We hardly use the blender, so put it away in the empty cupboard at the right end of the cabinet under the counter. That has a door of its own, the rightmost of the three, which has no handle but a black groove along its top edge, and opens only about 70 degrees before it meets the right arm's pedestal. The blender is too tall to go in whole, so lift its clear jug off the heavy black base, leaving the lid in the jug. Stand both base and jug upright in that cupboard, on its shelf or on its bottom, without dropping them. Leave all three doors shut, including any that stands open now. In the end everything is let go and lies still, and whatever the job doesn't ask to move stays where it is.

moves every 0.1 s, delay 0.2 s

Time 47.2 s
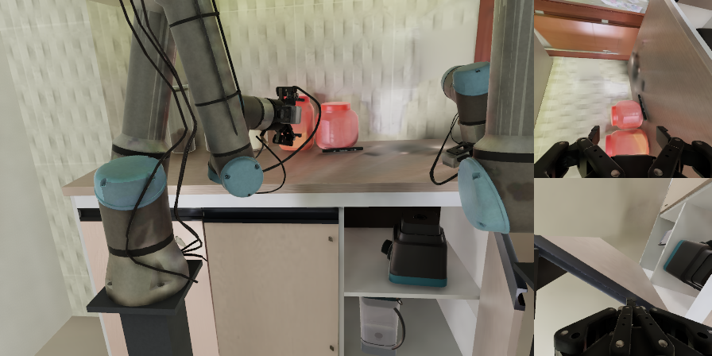C518 R629592443522597498484506599000 L525543506557521579488598483088

R527493462481519529500 L498499500
R523499462483522531500
R516508462487525531500
R510515461490527531500
R501526464494528529500
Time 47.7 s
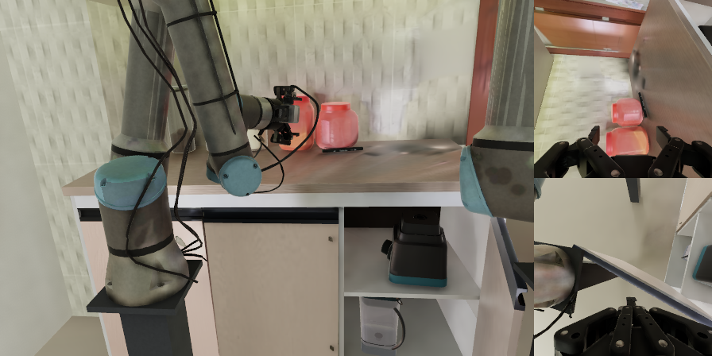C518 R638589431491596475497525597000 L524542507557521580488598483088

R494534466496529526500
R491550476498526521500
R490563486499522516500
R485566496500519513500
R481566502500517511500
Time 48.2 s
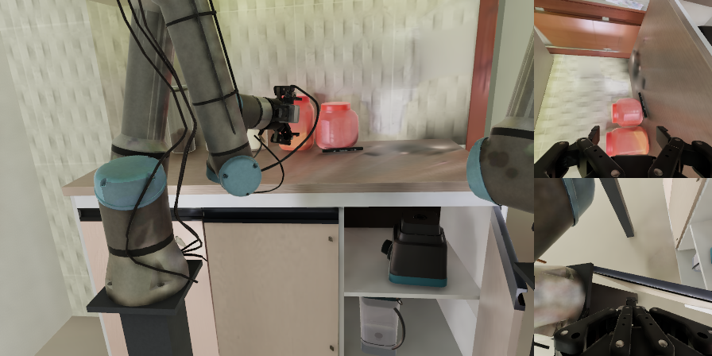C518 R637600422458588477517532593000 L524542506557521580488598483088

R484549504500513508500
R488532503499509505500
R493518502499505502500
R496509501
R498504500
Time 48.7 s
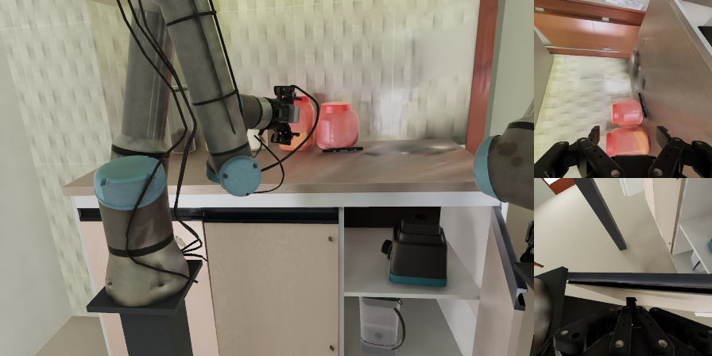C518 R633615422448584484527534590000 L524542506557521580488598483088

R499502500
hold
hold
hold
hold
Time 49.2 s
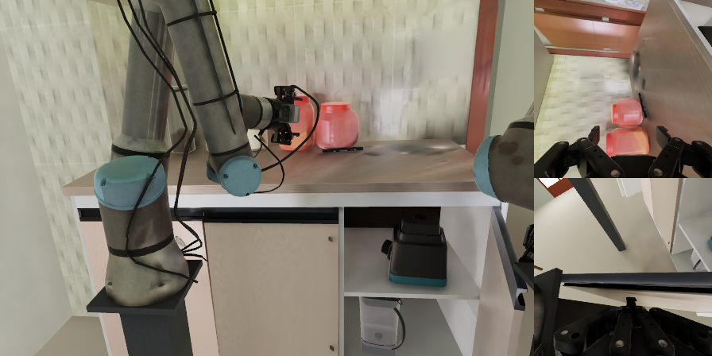C518 R633617422448584484528534590000 L524542506557521580488598483088

R495502502499504502500
R490504505498509504500
R487504506496514503500
R485503506494517502500
R479502509494520498500
R473501512494522494500
R462501519496523489500
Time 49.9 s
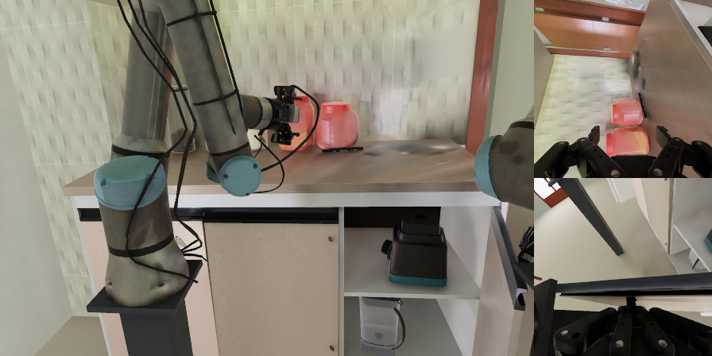C518 R630617424445582487536538586000 L524542506557521580488598483088

R454500526498524484500
R449500533502524480500
R446500538507523477500
R446499543514521476500
R447499547521519476500
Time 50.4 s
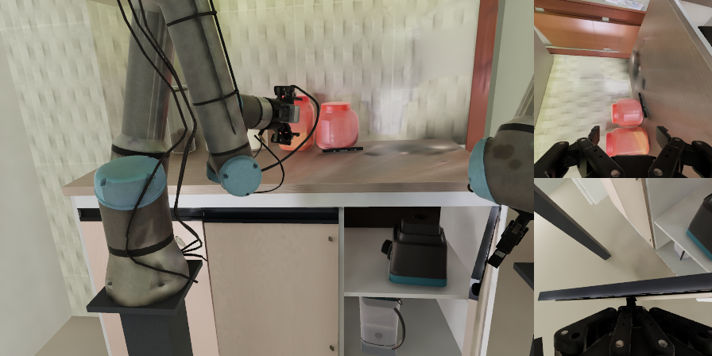C518 R617618431456590497562533571000 L524542506557521580488598483088

R449498551529511477500
R452497554535502478500
R453497557542489477500
R453496560546477474500
R454496564546468468500
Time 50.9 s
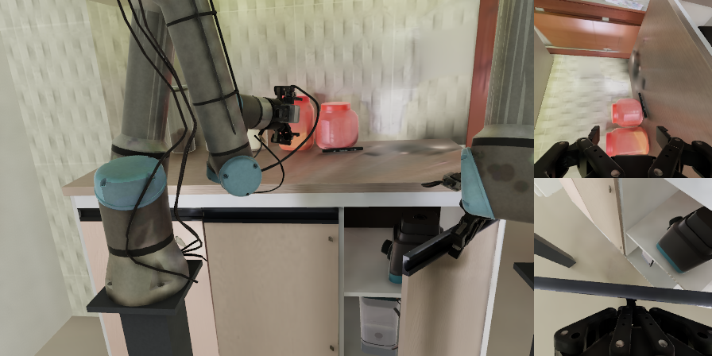C518 R604619444480596521575501566000 L524542506557521580488598483088

R456495568545463462500
R457494573543468459500
R458494577542474459500
R462495572538483464500
R467495566534490471500
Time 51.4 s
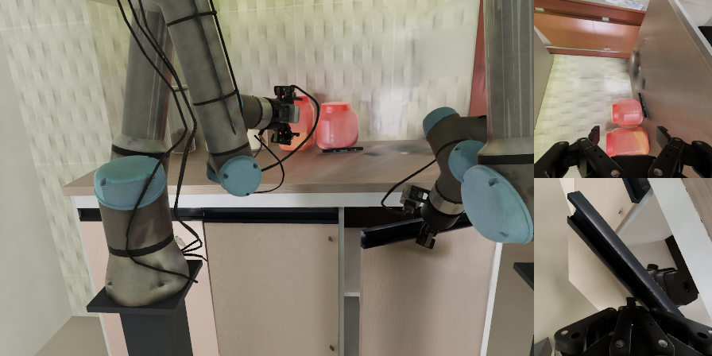C518 R592619465501578562537442572000 L524542506557521580488598483088

R474496553529496478500
R481497543524500484500
R487498532519502489500
R491499524515503493500
R494499517512504495500
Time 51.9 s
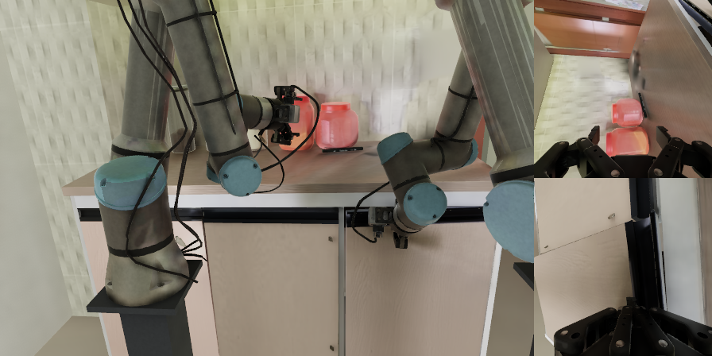C518 R584618482513553584513415552000 L524542506557521580488598483088

R495500513510504497500
R497499509507503498500
R497499506505502499500
R498499504503501500500
R499499503
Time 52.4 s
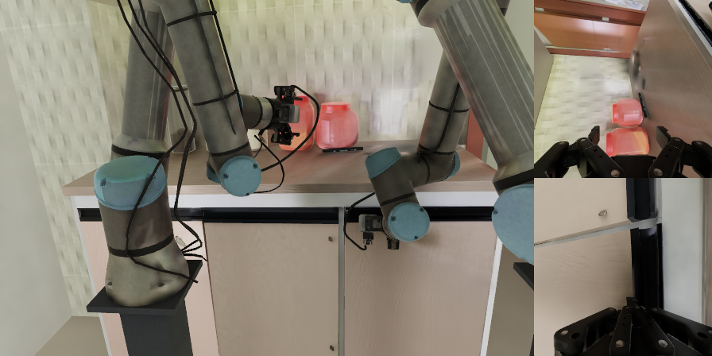C518 R582618486518543588511410542000 L524542506557521580488598483088

R499499503
R499499502
R499499502
R500499502
R500499502
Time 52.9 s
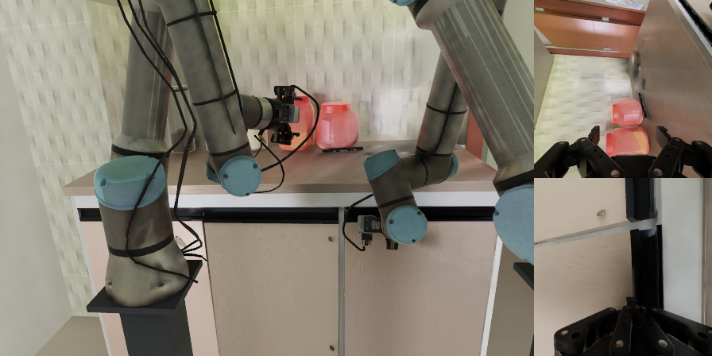C518 R582618487519542589511409541000 L524542506557521580488598483088

R500499502
R500499502
R500499502
R500499502
R500499502
R500499503
R500499504
R500499504
R500499504
R499497493
R497494481
R496492471500500500540
R495490464500500500540
R495489461500500500540
R495489460500500500540
R495489459500500500540
R496489459500500500540
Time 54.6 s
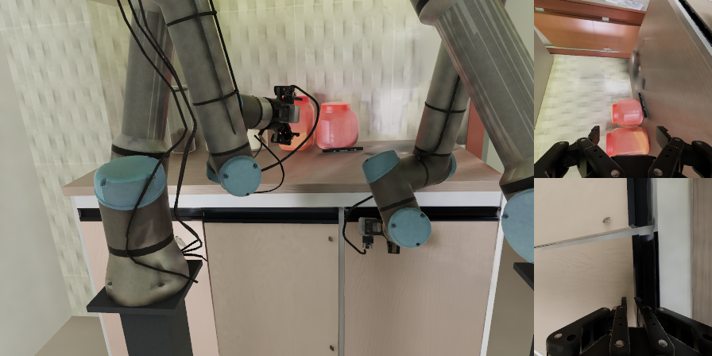C518 R580616477519542589511409541030 L524542506557521580488598483088

R497491469500500500540
R498493479500500500540
R499496488501500500533
R500497494501501500518
R500498498500501500508
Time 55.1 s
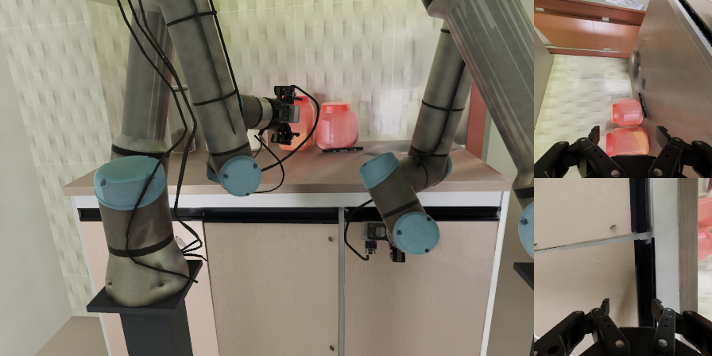C518 R579613468518542589511409541079 L524542506557521580488598483088

R500499499500501500507
hold
hold
hold
hold
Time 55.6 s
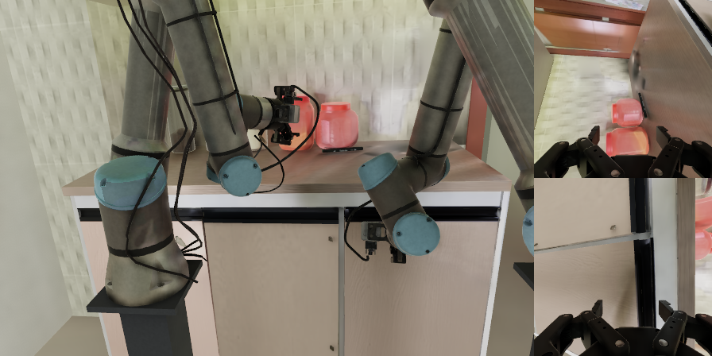C518 R579613467519542589511409541087 L524542506557521580488598483088

hold
hold
hold
hold
hold
